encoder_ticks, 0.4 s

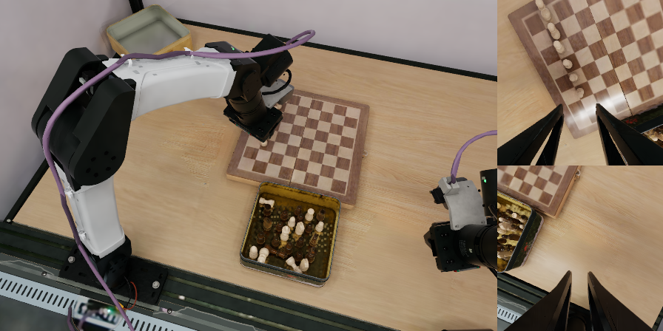R joints 17 47 44 -63 -4 -7, 175 -242 134, 37 17 -91, 42 -91 0, 20. L joints -29 104 77 -46 0 -5, 351 108 90, 28 -13 -95, -42 -91 1, 41. Camera -119 6 725, 51 14 -85, 27 -96 0
2241,2585,2544,1335,2008,1968,20,1716,3234,2927,1529,2046,1993,41

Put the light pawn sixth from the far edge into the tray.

2241,2585,2544,1335,2008,1968,19,1720,3271,2909,1586,2044,1995,42
